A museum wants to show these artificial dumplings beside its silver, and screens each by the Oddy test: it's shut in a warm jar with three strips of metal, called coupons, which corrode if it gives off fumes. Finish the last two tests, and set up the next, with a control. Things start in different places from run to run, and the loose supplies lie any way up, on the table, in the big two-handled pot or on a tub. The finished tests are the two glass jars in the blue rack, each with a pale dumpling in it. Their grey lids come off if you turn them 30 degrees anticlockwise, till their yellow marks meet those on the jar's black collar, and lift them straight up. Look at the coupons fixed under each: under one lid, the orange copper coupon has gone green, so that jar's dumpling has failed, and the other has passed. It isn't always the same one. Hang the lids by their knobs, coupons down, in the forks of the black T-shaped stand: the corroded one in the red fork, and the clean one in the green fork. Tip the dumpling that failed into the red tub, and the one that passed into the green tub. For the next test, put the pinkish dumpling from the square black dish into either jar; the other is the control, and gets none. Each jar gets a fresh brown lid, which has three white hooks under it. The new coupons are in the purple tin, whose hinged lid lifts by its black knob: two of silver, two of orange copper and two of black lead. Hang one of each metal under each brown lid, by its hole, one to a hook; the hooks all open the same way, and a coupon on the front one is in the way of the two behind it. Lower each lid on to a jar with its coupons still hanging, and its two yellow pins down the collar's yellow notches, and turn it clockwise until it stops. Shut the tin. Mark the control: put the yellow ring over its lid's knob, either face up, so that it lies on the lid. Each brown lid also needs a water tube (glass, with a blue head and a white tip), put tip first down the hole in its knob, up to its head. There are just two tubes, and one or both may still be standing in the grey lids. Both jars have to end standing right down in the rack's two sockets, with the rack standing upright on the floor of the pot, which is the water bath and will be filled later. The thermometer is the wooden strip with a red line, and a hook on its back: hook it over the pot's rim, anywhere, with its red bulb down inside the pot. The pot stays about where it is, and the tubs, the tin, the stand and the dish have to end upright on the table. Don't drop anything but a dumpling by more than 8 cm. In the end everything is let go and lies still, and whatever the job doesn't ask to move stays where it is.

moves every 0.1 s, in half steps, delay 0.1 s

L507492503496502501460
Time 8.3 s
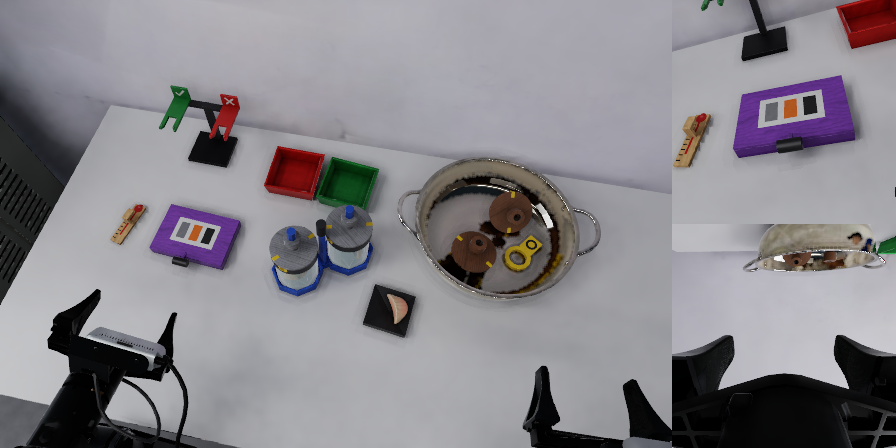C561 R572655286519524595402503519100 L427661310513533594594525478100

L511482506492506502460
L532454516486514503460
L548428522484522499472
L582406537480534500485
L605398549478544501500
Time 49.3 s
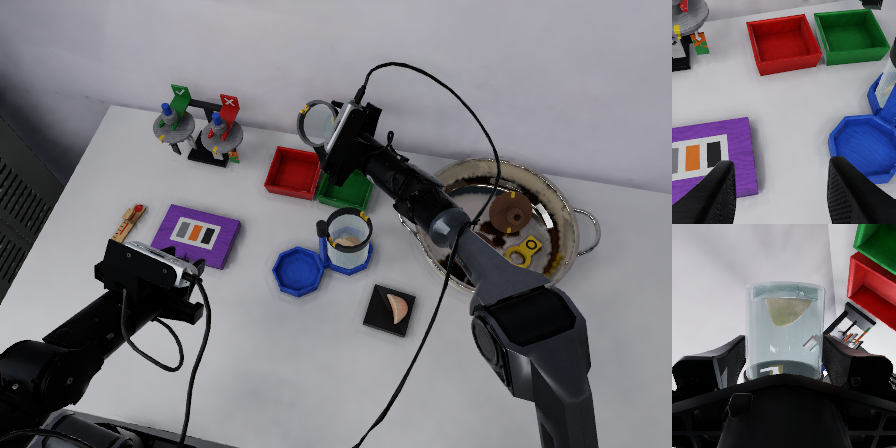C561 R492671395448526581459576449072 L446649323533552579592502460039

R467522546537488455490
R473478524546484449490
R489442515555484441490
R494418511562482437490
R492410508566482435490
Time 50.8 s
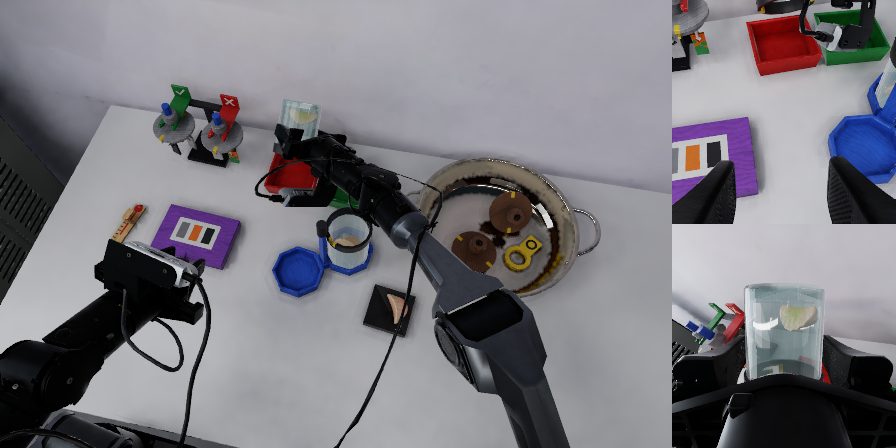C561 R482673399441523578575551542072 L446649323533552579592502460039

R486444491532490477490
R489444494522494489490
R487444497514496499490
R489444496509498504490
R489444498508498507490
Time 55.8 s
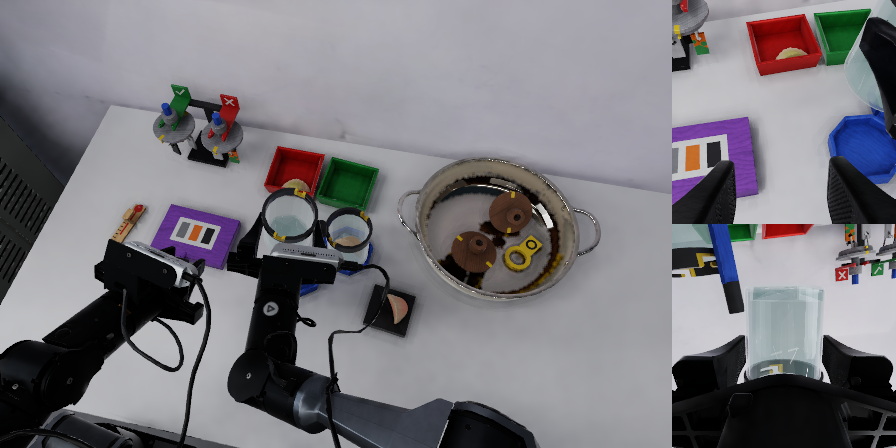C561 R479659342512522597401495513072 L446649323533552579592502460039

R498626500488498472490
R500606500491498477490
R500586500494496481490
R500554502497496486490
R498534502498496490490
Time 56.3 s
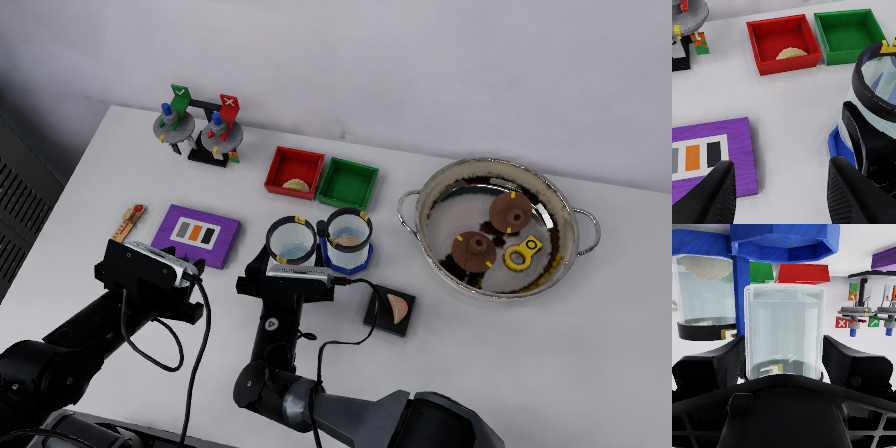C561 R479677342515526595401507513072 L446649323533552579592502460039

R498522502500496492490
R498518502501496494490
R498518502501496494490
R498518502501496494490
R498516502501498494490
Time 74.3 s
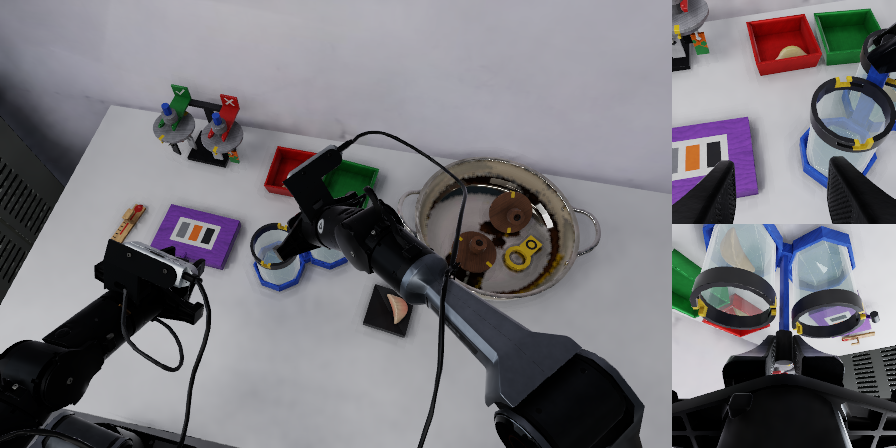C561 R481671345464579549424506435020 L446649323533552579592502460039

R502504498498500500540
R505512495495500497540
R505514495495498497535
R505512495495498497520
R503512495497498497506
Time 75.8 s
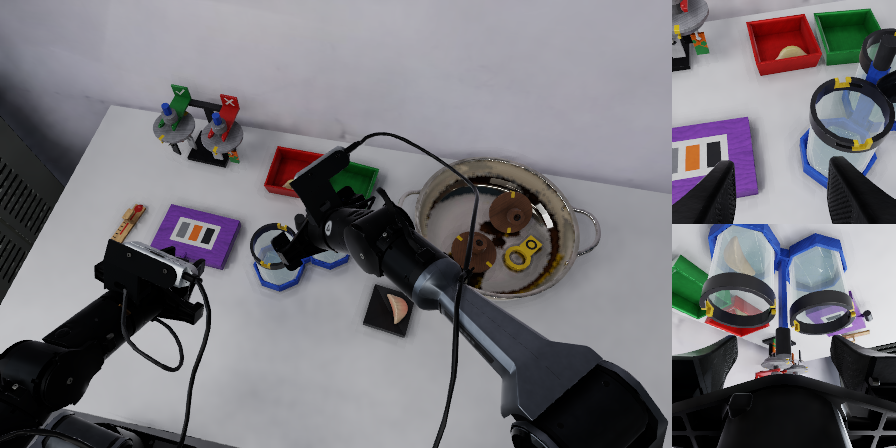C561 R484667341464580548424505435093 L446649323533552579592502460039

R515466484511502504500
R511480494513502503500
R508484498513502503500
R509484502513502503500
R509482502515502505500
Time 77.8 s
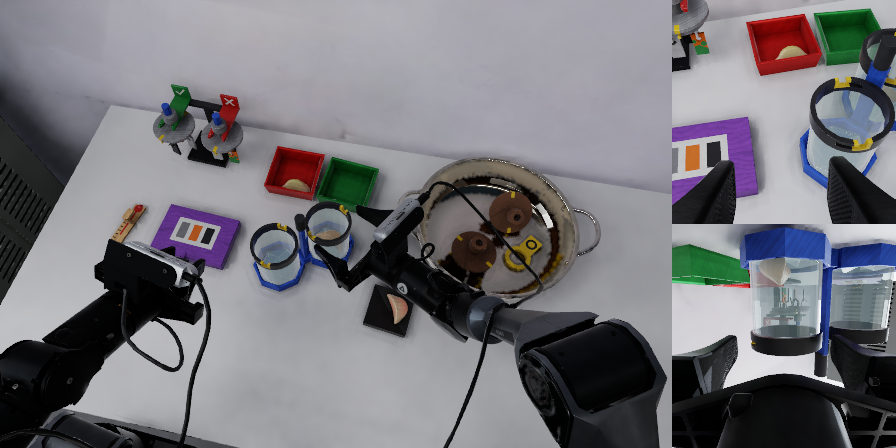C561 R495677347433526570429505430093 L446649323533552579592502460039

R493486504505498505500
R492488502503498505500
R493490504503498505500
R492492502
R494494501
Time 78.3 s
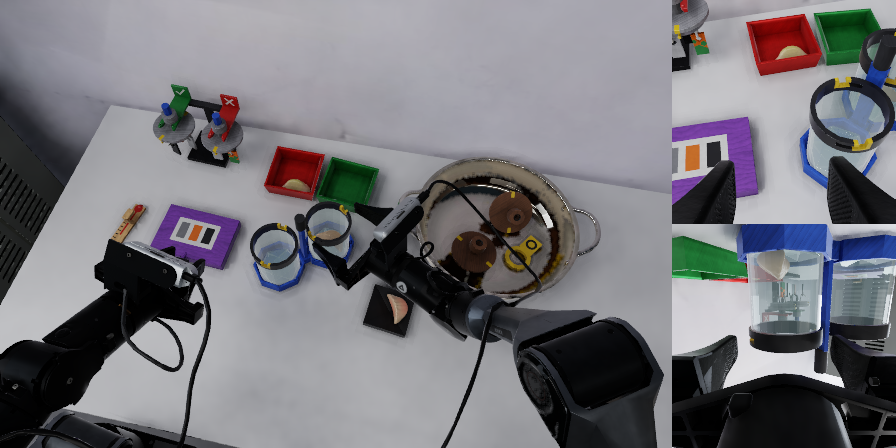C561 R494676347432523570429505429093 L446649323533552579592502460039

R498498498
hold
hold
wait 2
R491508506502498498500
R480514512
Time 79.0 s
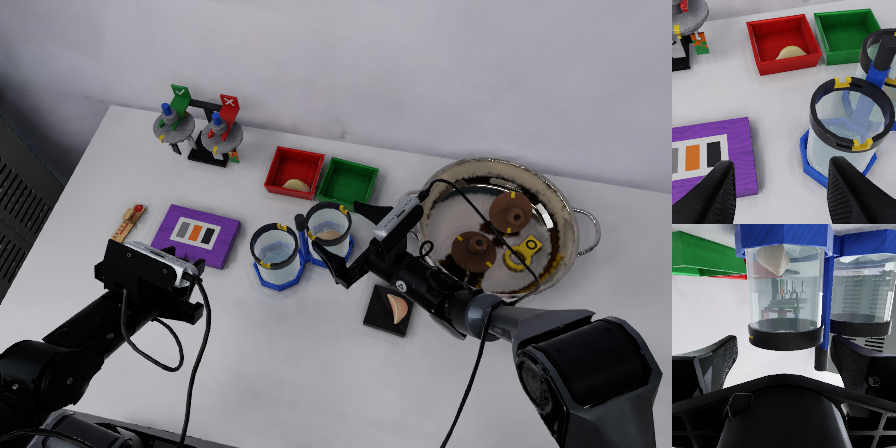C561 R494676348432522570429504429093 L446649323533552579592502460039

R477518517
R475520516
R484514510
R493508506
R499504504
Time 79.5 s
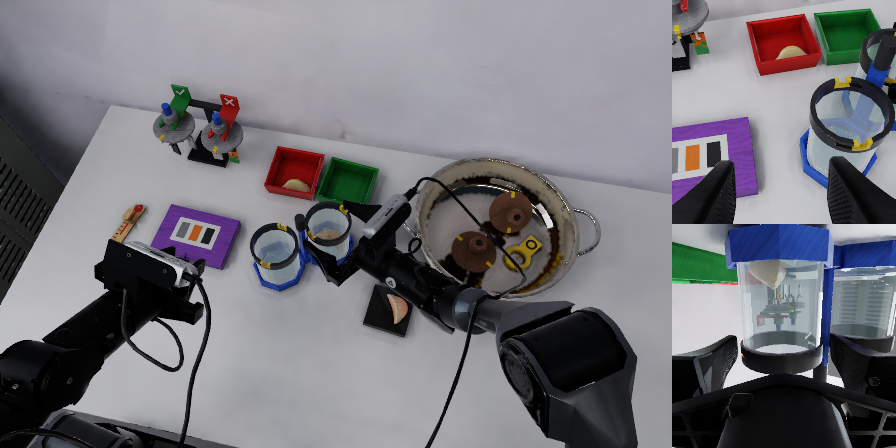C561 R490679350430522568431505428093 L446649323533552579592502460039

R501502504
R501502504
R501504504
hold
hold
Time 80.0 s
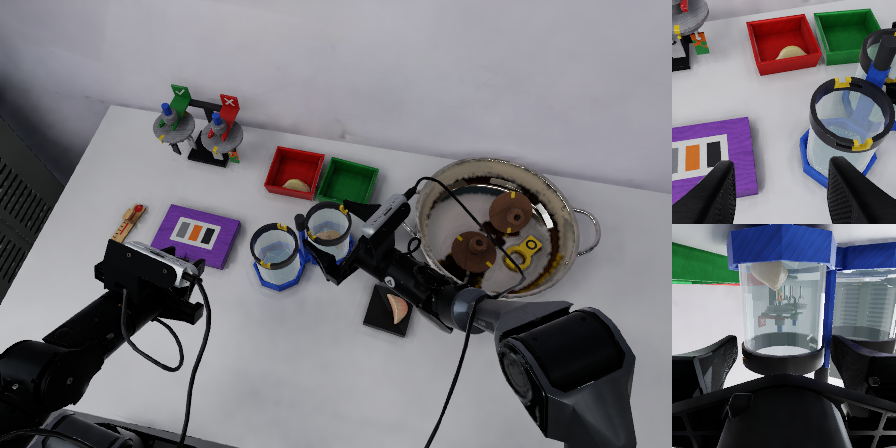C561 R490679350431522569430505428093 L446649323533552579592502460039

hold
hold
hold
R500500500502500500460
R500500500502500500460
R500498500500500500460
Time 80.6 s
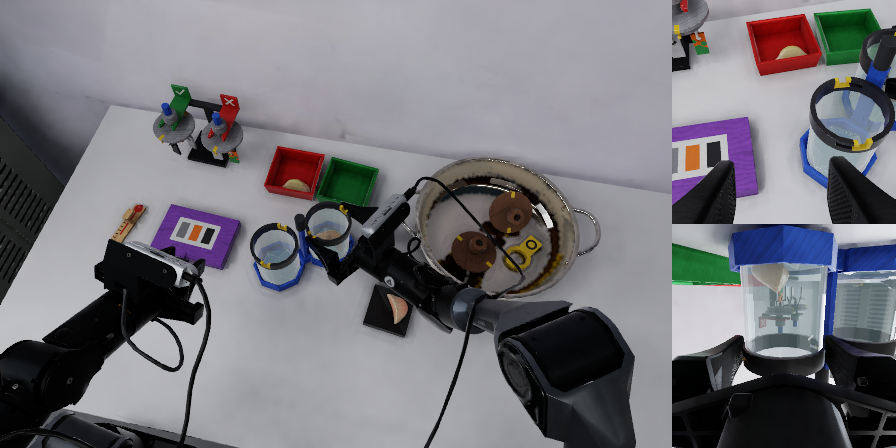C561 R490679350431523569430506429078 L446649323533552579592502460039

R500498498500500500460
R500498498500500500460
R500498498500500500460
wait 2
R502496500
R502494502500500502490
R505484503499500506490
R509476504498498509490
R509462504496498511490
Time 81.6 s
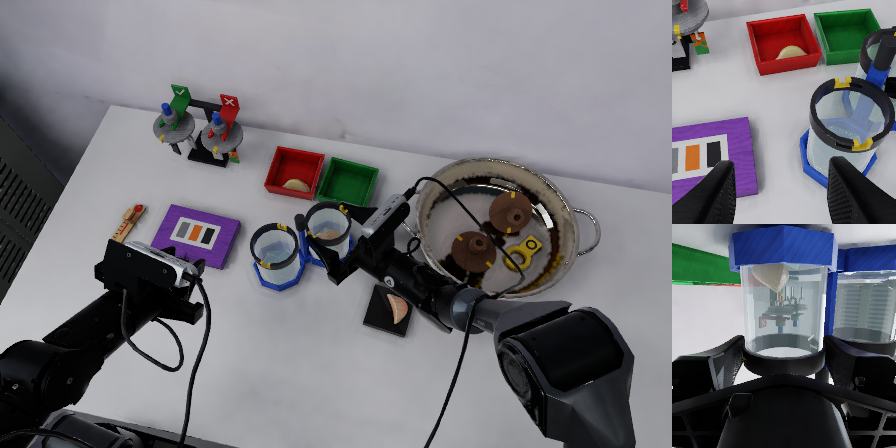C561 R490679350431523569430505429077 L446649323533552579592502460039

R509448504497498513490
R507436503500502508490
R505426503503504505490
R506430509502512502490
R509442514502518498490
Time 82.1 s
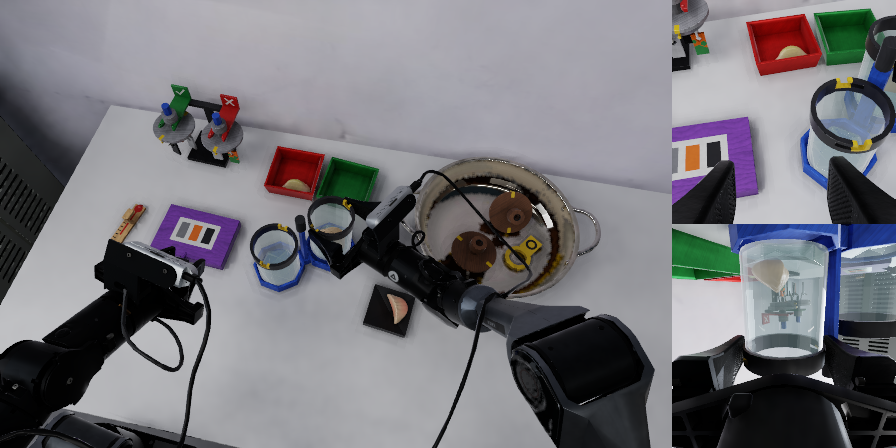C561 R492673351433525570429502430077 L446649323533552579592502460039

R509456523494528491490
R510462528491534486490
R514466538479540486490
R514462546471544488490
R517466550457540499490
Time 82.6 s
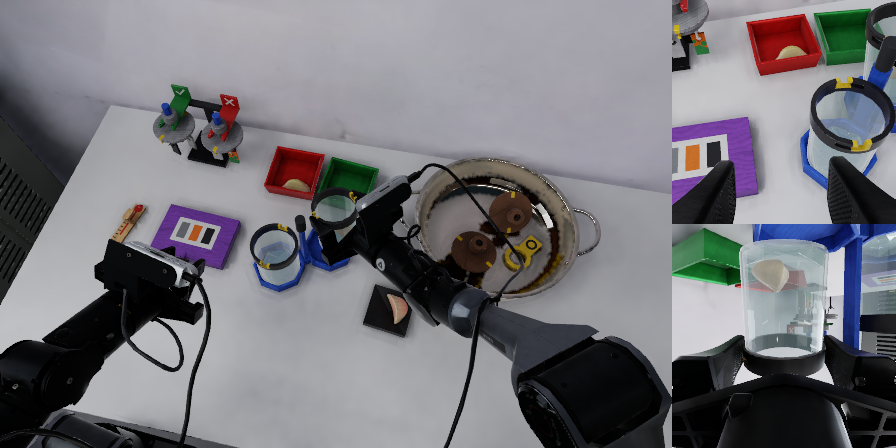C561 R494674356452541577416504446077 L446649323533552579592502460039

R516470548446536508490
R521478540448526515490
R509478531458512523490
R509488531452506533490
R507492540445494549490
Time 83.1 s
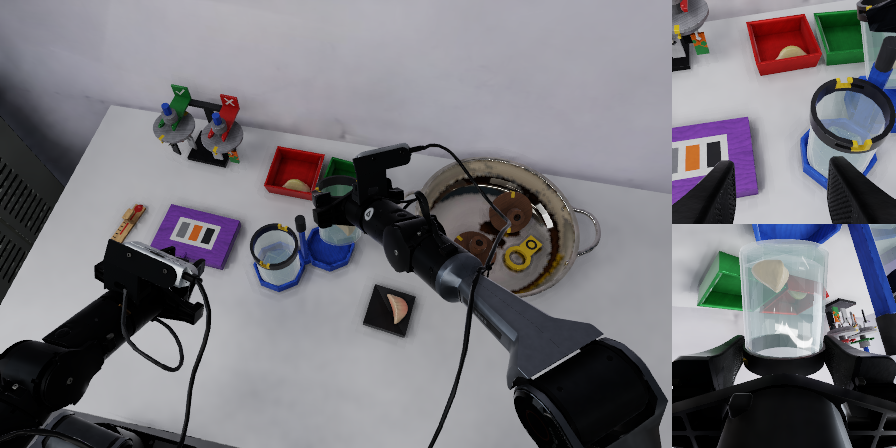C561 R496673362464566566408486464077 L446649323533552579592502460039

R506490546438488565490
R506486546449490566490
R503486542453498567490
R497480533453518557490
R491472526447534550490
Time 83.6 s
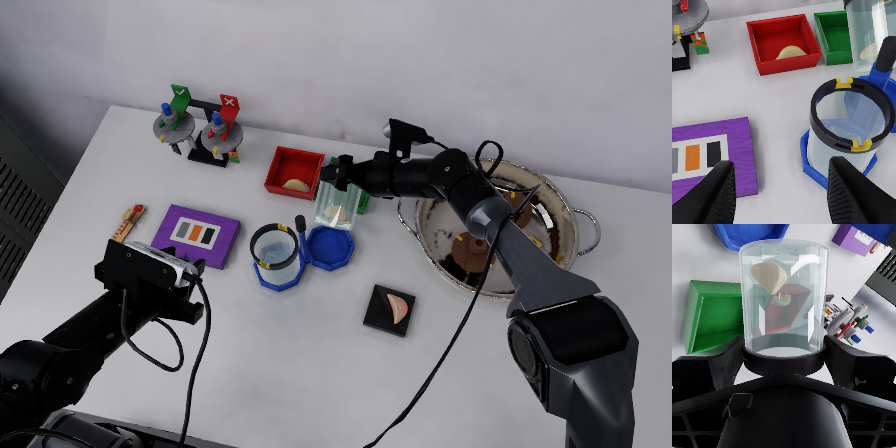C561 R496673371434565537425436481077 L446649323533552579592502460039

R491466523440546546490
R495464524440550544490
R503470524439550542490
R507476523439550542490
R509478523438550542490
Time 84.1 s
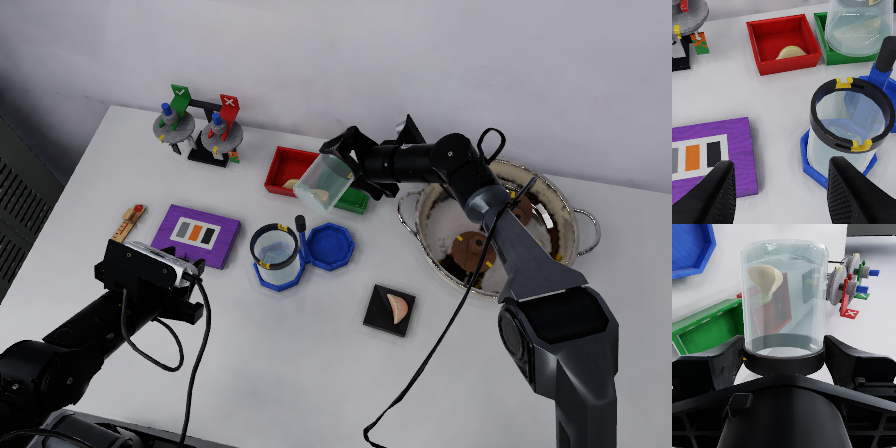C561 R494670377429561535445421528077 L446649323533552579592502460039

R513480522437550540490
R519480522437550540490
R523482522439550540490
R523484520439550540490
R522484518439552542490
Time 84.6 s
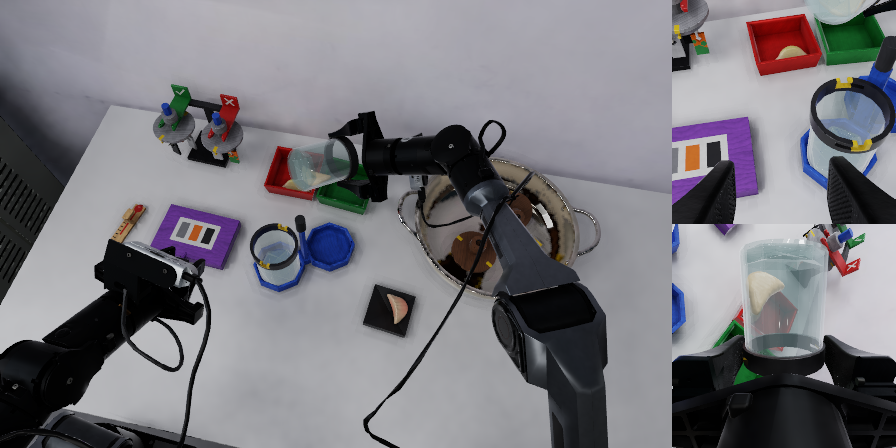C561 R496670382426558533482434573077 L446649323533552579592502460039

R519482512445548539490
R517482511450542533490
R514480509463532528490
R512480508470526523490
R510478508485516516490
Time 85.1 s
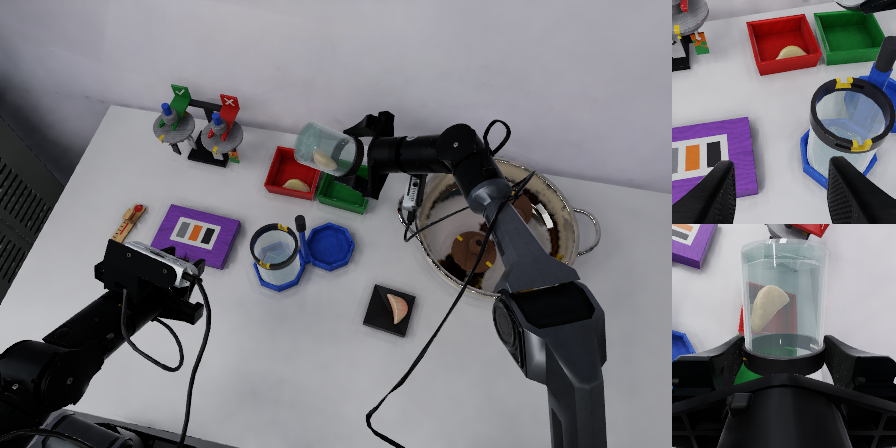C561 R499672384425556535516463592077 L446649323533552579592502460039

R508476507492510510490
R507474505497506507490
R507474505501504506490
R507474505501504506490
R507474505
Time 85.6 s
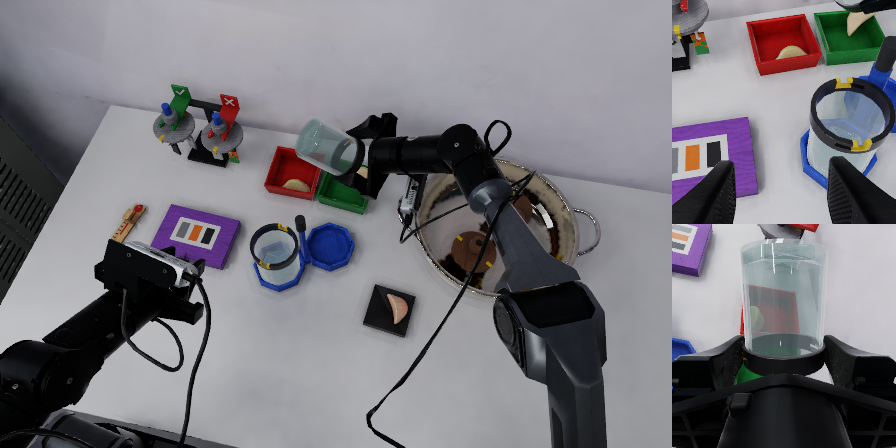C561 R500672385425555536521469593077 L446649323533552579592502460039

R507476505
R505480503
R502484502
R500488500
R498496500
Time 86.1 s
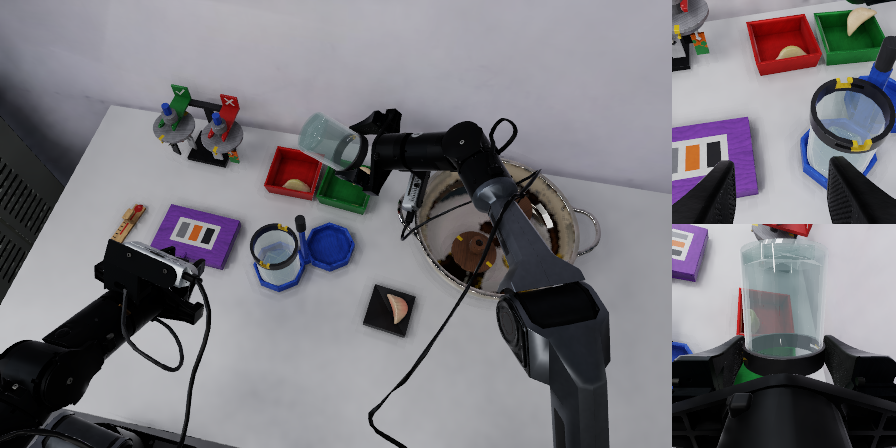C561 R501670385424553537524469592077 L446649323533552579592502460039

hold
hold
hold
R496494499509492494490
R495490497518486488490
R491482496534472478490
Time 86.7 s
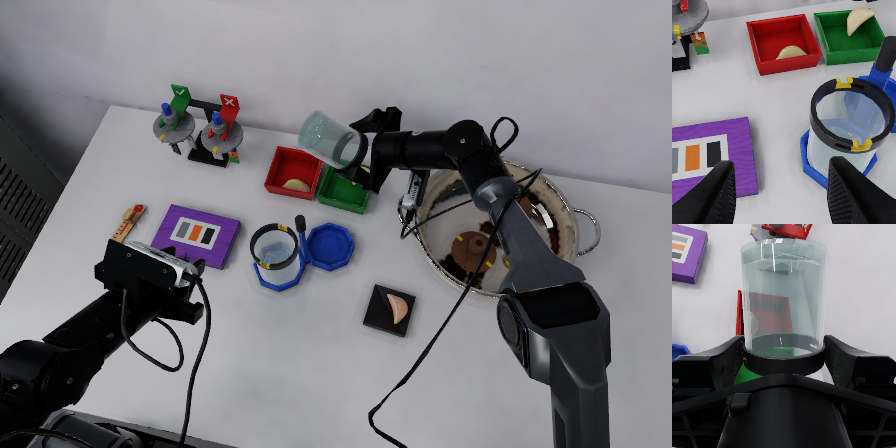C561 R501669386424553537523468592077 L446649323533552579592502460039

R489478494547464469490
R518444519564478453490
R546418543574496443490
R570386558583512439490
R583370564588520436490
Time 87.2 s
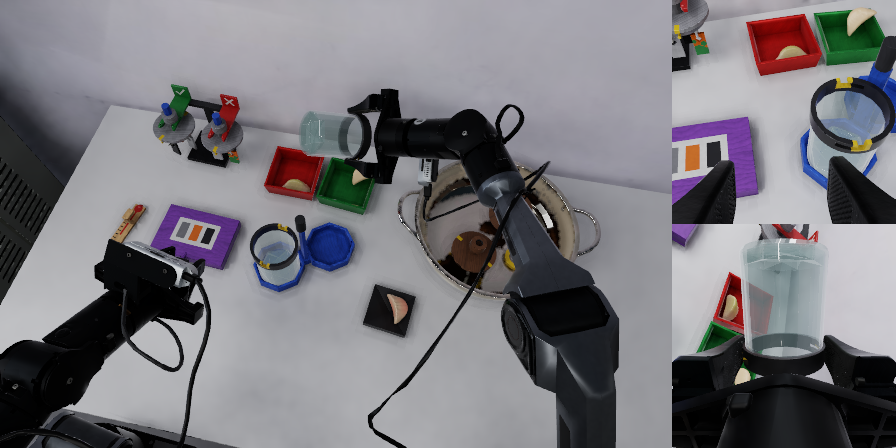C561 R504658388432556546499435576077 L446649323533552579592502460039

R585364553588520434490
R581362542588520432490
R569366528587516428490
R561370517586514426490
R544386505583508423490
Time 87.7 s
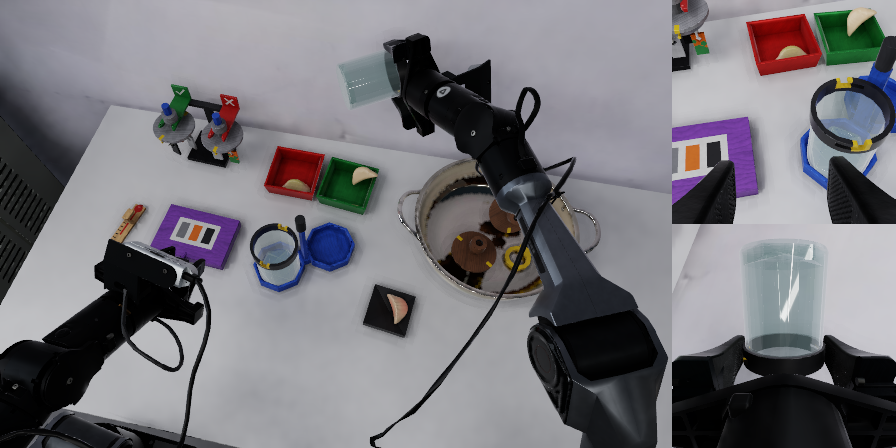C561 R519631397461542582470410532077 L446649323533552579592502460039

R529400494581504419490
R502438483575498414490
R480466476573490411490
R446522460566478410490
R419564448560468409490
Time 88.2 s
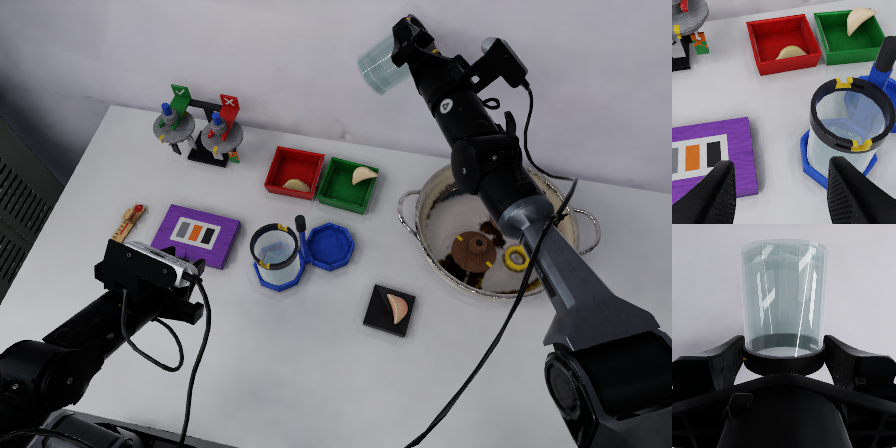C561 R523620395475516596425434491077 L446649323533552579592502460039

R401598431550458420490
R393616421542452429490
R395628410532448442490
R397638402524448452490
R404636390518448461490
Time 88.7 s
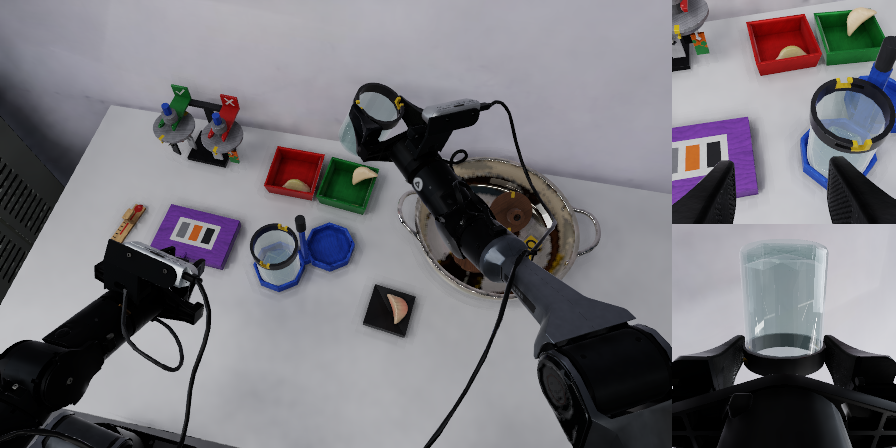C561 R508643380455509589412481457077 L446649323533552579592502460039

R411630382514446468490
R424610384511450477490
R435594389509454484490
R447568405508462490490
R458550421505470495490
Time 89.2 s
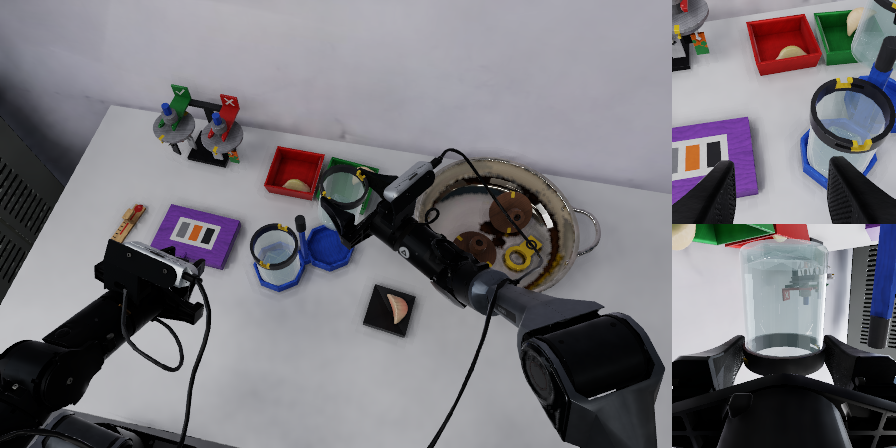C561 R495669357432516571428500431077 L446649323533552579592502460039

R470530447506478499490
R478516464504486501490
R482510475504488501490
R483508479504490501490
R485508479502490502490
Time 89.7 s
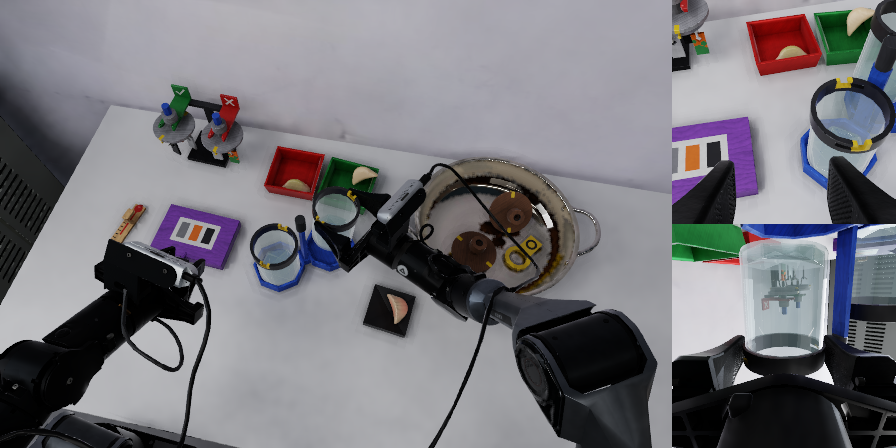C561 R493671353428516568432501427077 L446649323533552579592502460039

R485508479502492502490
R488508482502492500490
R491506488
R495504495
hold
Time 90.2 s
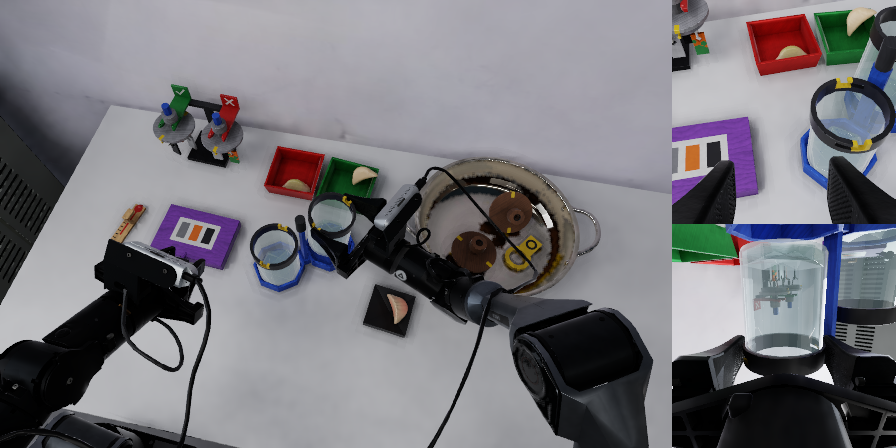C561 R491672350425515565435502424077 L446649323533552579592502460039

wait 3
R502504498
R501508494502502500490
R499514494503502497490
R497520497505502495490
R504516499
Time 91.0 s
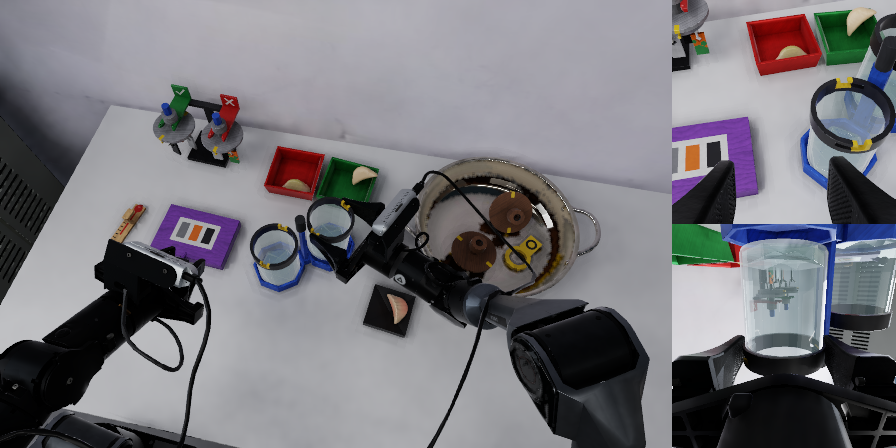C561 R491674349425515564435504424077 L446649323533552579592502460039

R510512500
R512508499
R514506499
R510508500496504499490
R505510503495504497490
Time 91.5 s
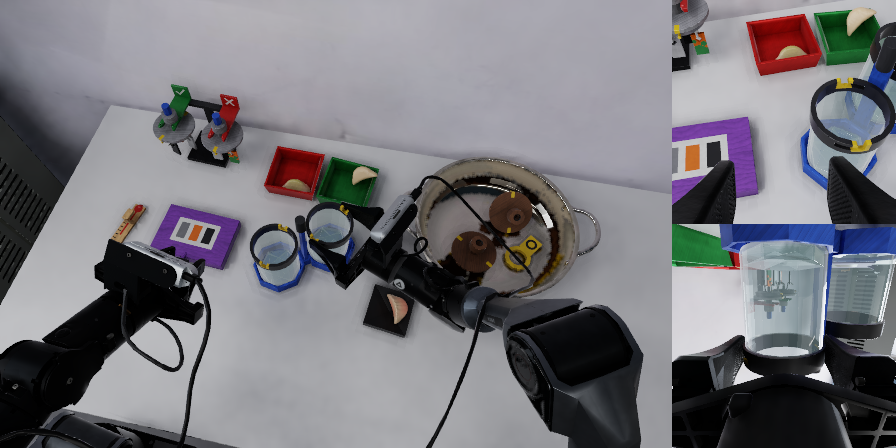C561 R491675347425514564436506423077 L446649323533552579592502460039

R503512505492504493490
R502512510492504492490
R501516512490504492490
R495516513490502492490
R494504511495502495490
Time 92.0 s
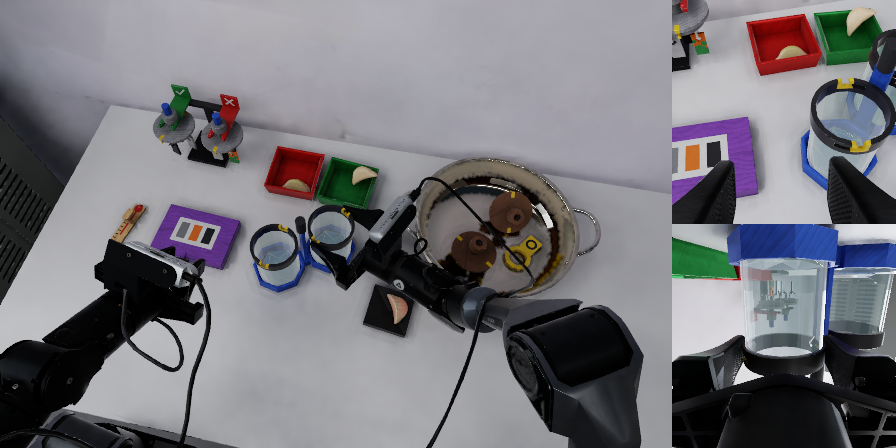C561 R491678348426520565435506424077 L446649323533552579592502460039

R496498509
R499496506
R499496506
R499496506
R499496506
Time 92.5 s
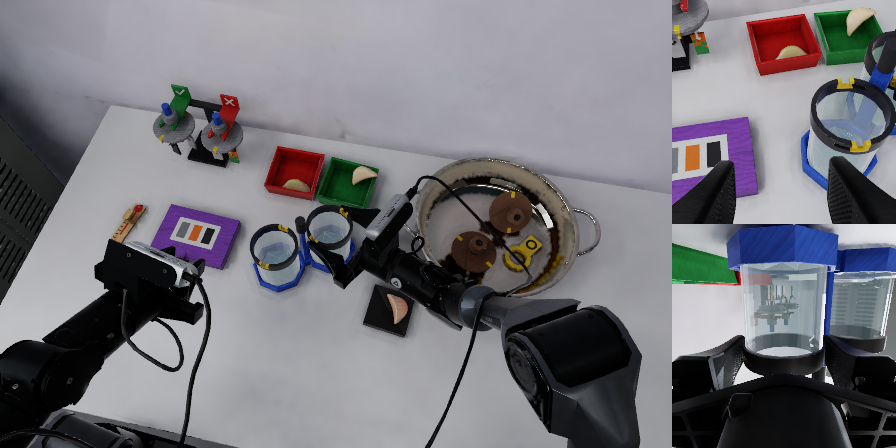C561 R491679348427522564435506424077 L446649323533552579592502460039

R501496504
R500496502
R500496502
hold
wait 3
R502498500500500500514
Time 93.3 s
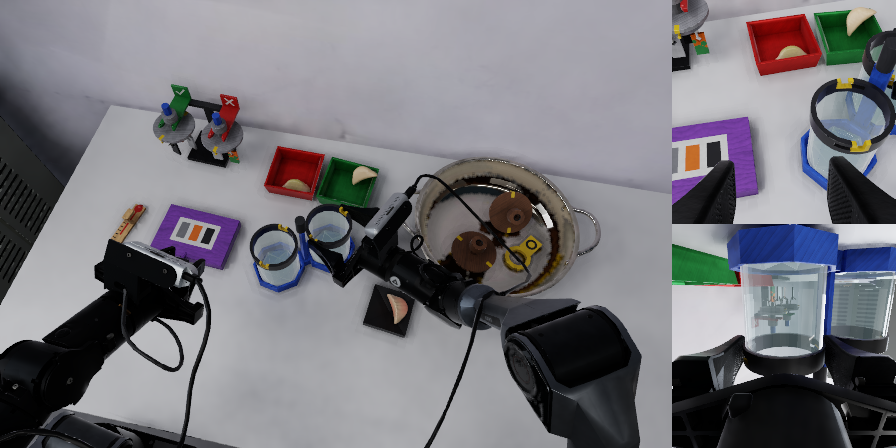C561 R490679349427523564435506424077 L446649323533552579592502460039

R502498500500500500514
R502498502500500500512
R502508500
R502514498
R501514496
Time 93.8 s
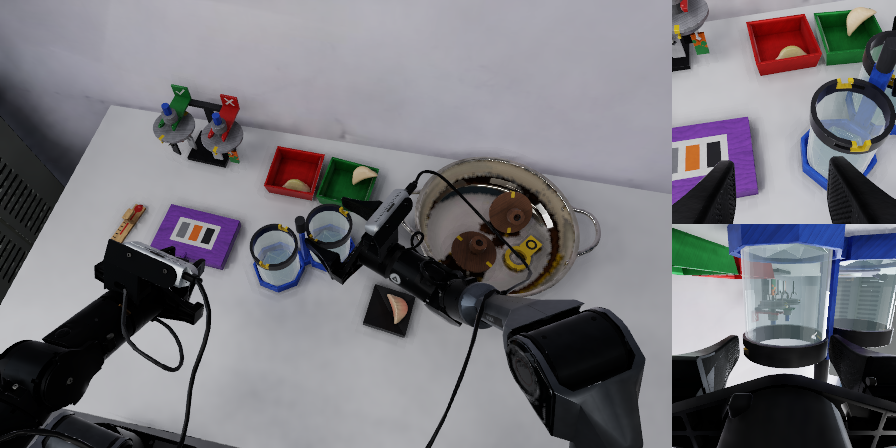C561 R490677349427521565435507424089 L446649323533552579592502460039

R502514498
R505512497
R507510494
R517498486
R528488478
R537476472
R538468469
R525476476
R513488485
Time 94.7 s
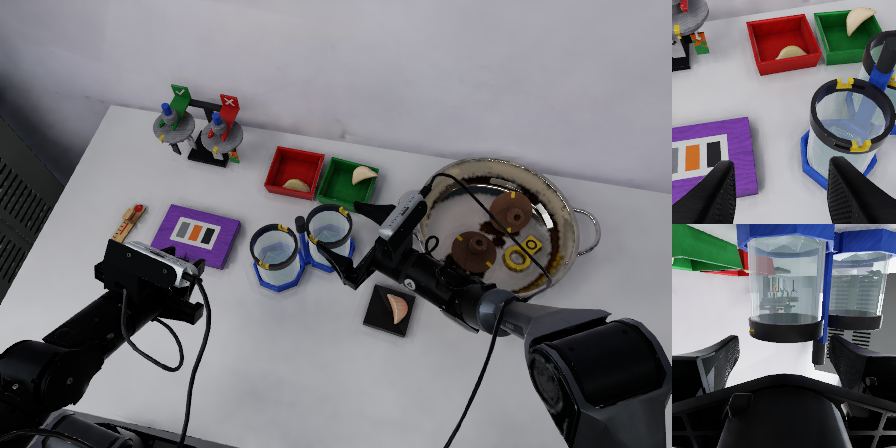C561 R495673345427522565435506424089 L446649323533552579592502460039

R505496493
R503500495
R503500495
R503498495
R503498497
hold
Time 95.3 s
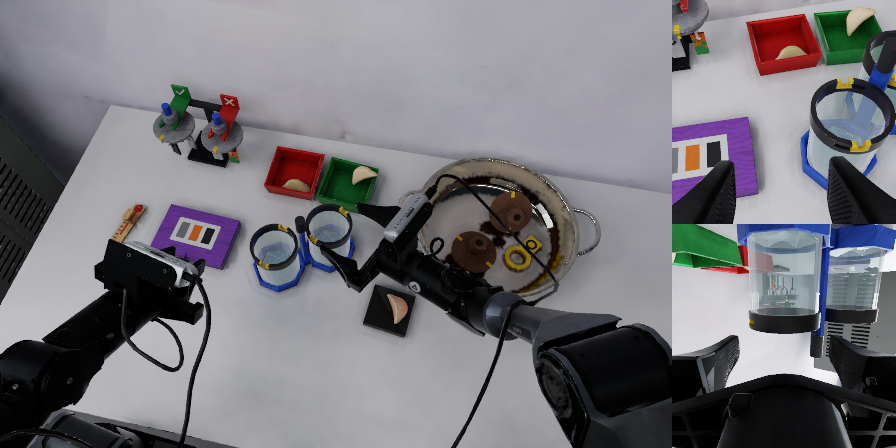C561 R496672344427522565435506424089 L446649323533552579592502460039

hold
hold
hold
R502486508503504497460
R505470515507508492460
R515462542508518482460
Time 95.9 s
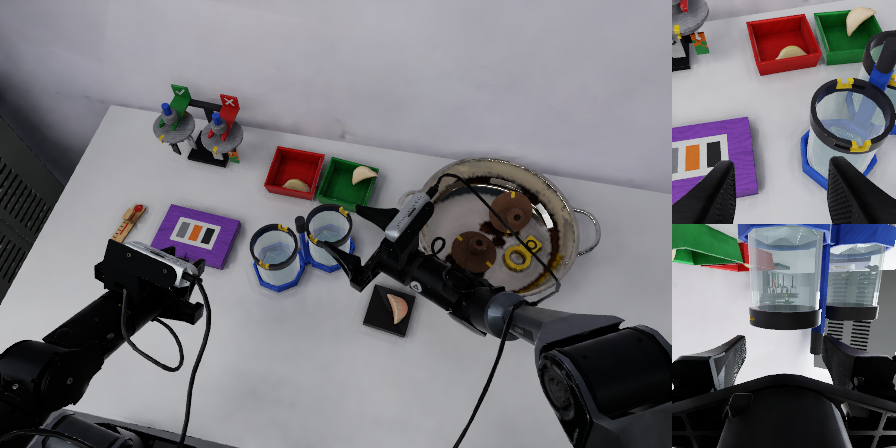C561 R497671344427522565435507425066 L446649323533552579592502460039

R527464568510528471460
R535472595504538460460
R540478608498544453473
R544488609486546454492
R543498605476546456500
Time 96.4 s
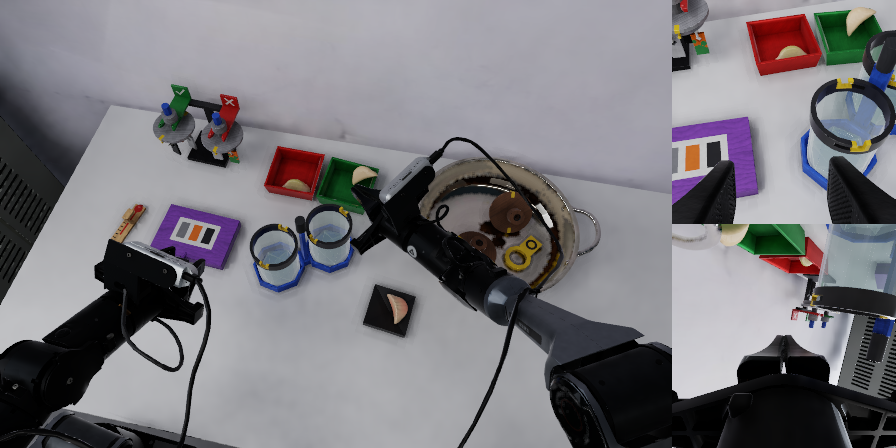C561 R504666361449534579424526440000 L446649323533552579592502460039

R542504599468540464500
R540518592461536470500
R538528582458528478500
R534532572460522484500
R527536560461516492500
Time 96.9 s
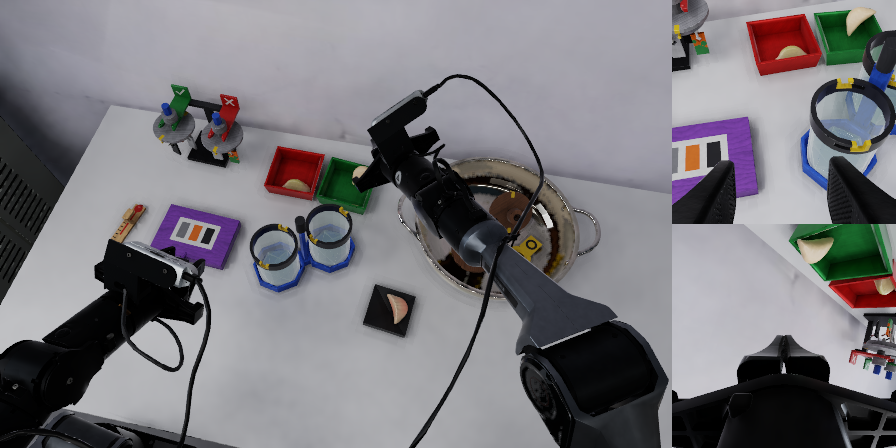C561 R513665381480557580418534455000 L446649323533552579592502460039

R528538553466512495500
R522552536467506497500
R513566522465500497500
R504582507463496498500
R498592498461494500500
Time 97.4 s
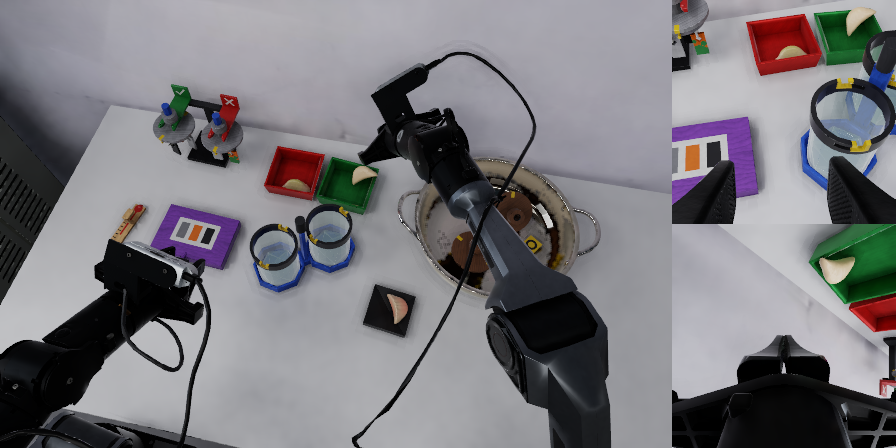C561 R518673391487573567415527454000 L446649323533552579592502460039

R494588493467492501500
R494578493474492502500
R494550493484494501500
R495526495490496500500
R495510495
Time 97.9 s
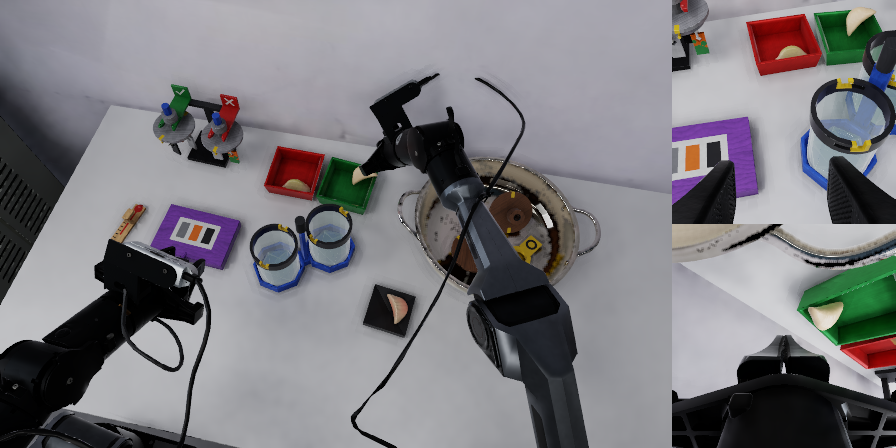C561 R519687389485584552417518448000 L446649323533552579592502460039

R495504497
R495506495
R495508495
R495508497
R495504497
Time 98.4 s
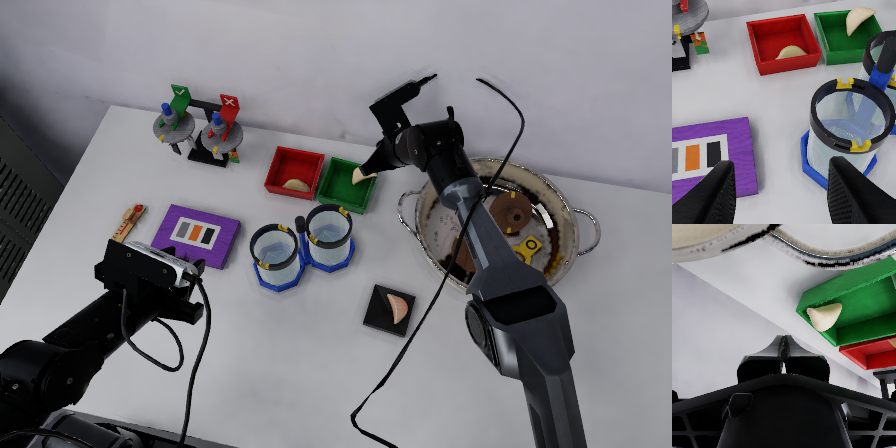C561 R518687389485584551417518447000 L446649323533552579592502460039

R498502498
hold
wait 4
R498510500
R498522500
R498530502
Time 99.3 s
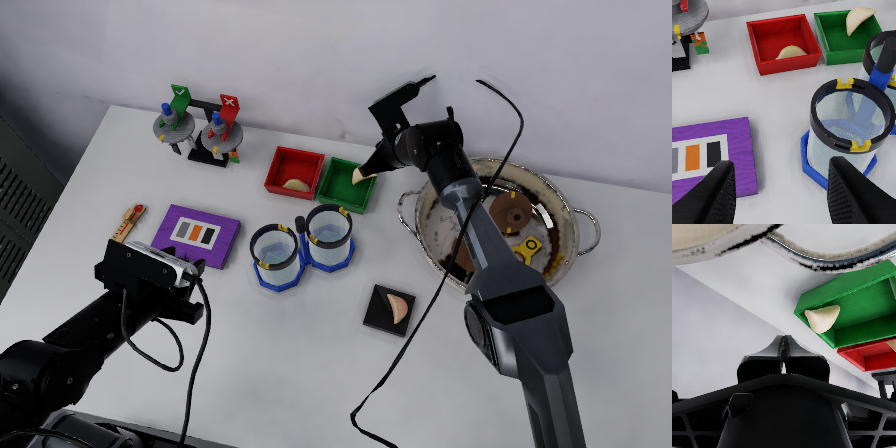C561 R518687389485585551417517446000 L446649323533552579592502460039

R500536502
R500526502
R498516500
R498508500
R500506500
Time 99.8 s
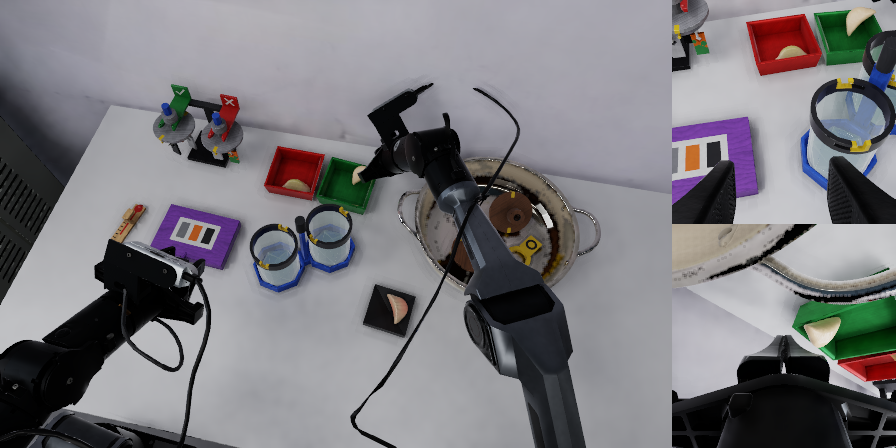C561 R518692389485585551417517446000 L446649323533552579592502460039

R500504500
hold
hold
hold
hold
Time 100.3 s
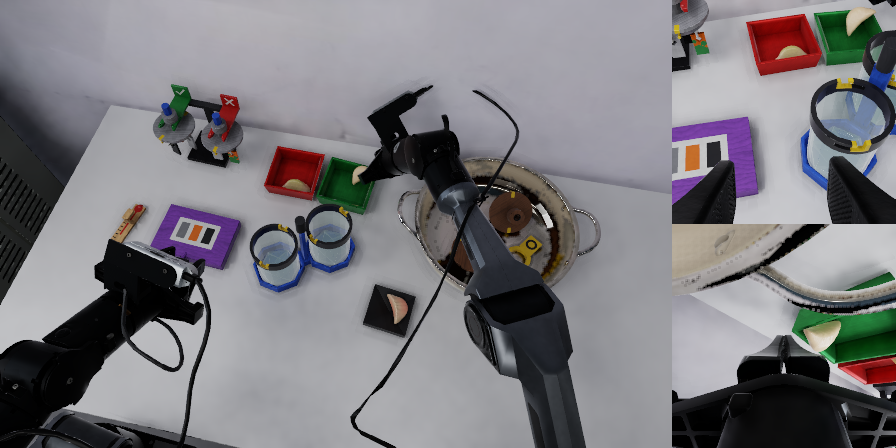C561 R518693389485585550417517446000 L446649323533552579592502460039

hold
R500496502
R500496502
R500496500
R491494498
R486494493
R483496489
R479498486
R476500485
